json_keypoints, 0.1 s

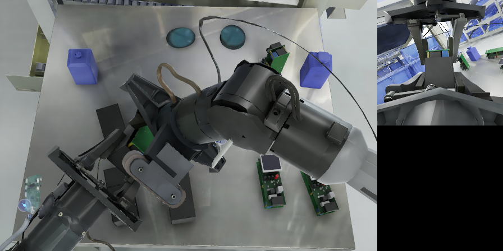R 213 65 205, 23 47 -85, -48 -70 -52, 34. L 193 98 179, 80 -60 1, -49 -66 -57, 41. Camera -4 20 712, 41 -1 -91, 1 -100 2
{"right": {"points": [185.5, 8.2, 307.3, 226.2, 83.7, 219.1, 200.1, 45.6, 191.0]}, "left": {"points": [96.6, 169.0, 178.0, 178.2, 77.5, 161.3, 207.7, 117.6, 196.0]}}

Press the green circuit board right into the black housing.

{"right": {"points": [185.2, 7.6, 308.1, 229.3, 88.3, 223.9, 196.9, 40.0, 188.2]}, "left": {"points": [96.5, 168.9, 178.1, 188.0, 90.7, 173.1, 197.7, 103.9, 184.5]}}
